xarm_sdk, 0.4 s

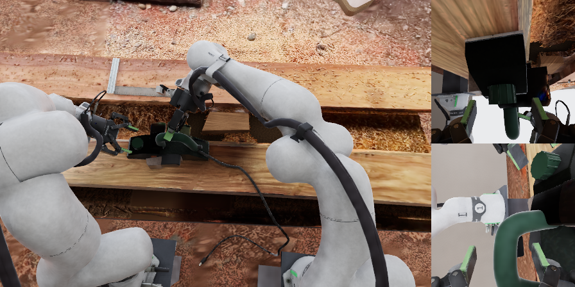R 392 213 151, -85 38 -35, 38 0 -93, 73. L 393 352 89, -5 -79 -60, 100 -9 3, 73. Camera 30 35 1112, 35 2 -94, 10 -100 1
right.set_servo_cartesian([392.1, 213.1, 150.6, -110.8, -8.1, 69.0])
right.set_gripper_position(722)
left.set_servo_cartesian([393.3, 351.7, 88.8, 176.8, 52.7, 82.3])
left.set_gripper_position(726)

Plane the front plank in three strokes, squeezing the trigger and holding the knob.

right.set_servo_cartesian([432.0, 178.2, 183.9, -111.4, -7.4, 69.0])
right.set_gripper_position(727)
left.set_servo_cartesian([395.2, 401.8, 149.8, 177.9, 53.0, 81.9])
left.set_gripper_position(724)
